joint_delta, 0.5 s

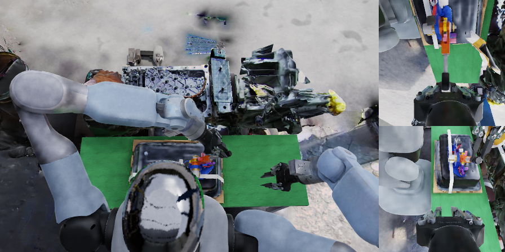R joints -39 -46 -17 130 49 16 -50, 199 -298 710, 2 45 -89, 100 3 4, 26. L joints 115 70 -89 -116 74 -24 -17, 281 -163 747, -14 -61 -78, 99 -9 -11, 20. Camera -28 -38 1726, 38 1 -92, 6 -100 1

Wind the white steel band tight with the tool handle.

R500500500500500500500501 L520546496527474492525480
